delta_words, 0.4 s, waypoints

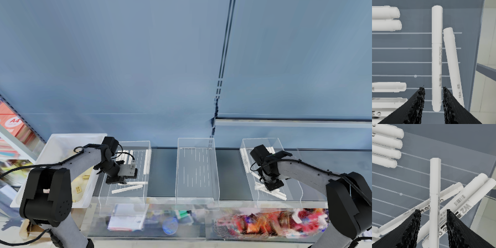R 375 845 369, 32 94 13, 29 4 -96, 34. L -290 850 385, 25 97 -2, 3 -3 -100, 25. Camera 890, -1 76 65, 100 1 0

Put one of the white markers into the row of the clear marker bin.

R right 1 down 11 near 3 tipnear 2 open 1 L left 1 down 19 near 3 tipnear 4 open 1
